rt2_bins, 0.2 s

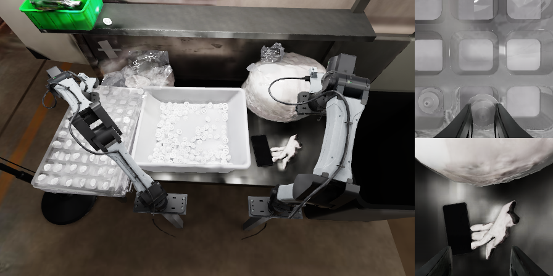R 276 -280 306, 44 0 -90, -1 -100 -1, 46. L 398 551 126, 41 -2 -91, -6 -100 0, 20. Camera -178 38 901, 48 1 -88, 4 -100 0

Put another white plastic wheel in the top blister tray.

0 128 128 128 128 128 128 135 128 129 124 128 129 128 215
